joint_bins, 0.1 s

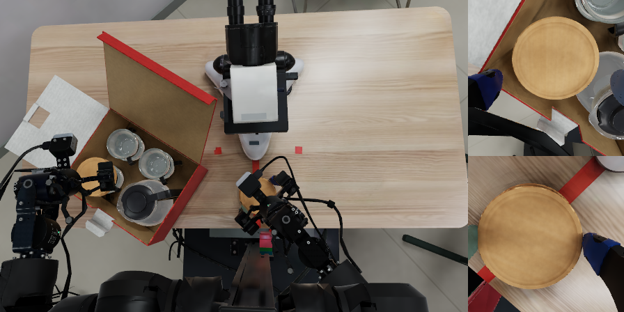R joints -11 12 -37 93 0 4 -42, 168 0 36, 30 31 -90, 71 -70 0, 93. L joints 21 -67 -14 92 -66 4 65, 205 390 157, 20 6 -98, 11 -99 -4, 100. Camera 143 -4 926, 14 7 -99, 1 -100 -7

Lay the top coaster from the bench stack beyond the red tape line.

123 139 134 134 134 132 131 214 128 128 128 128 128 128 128 255
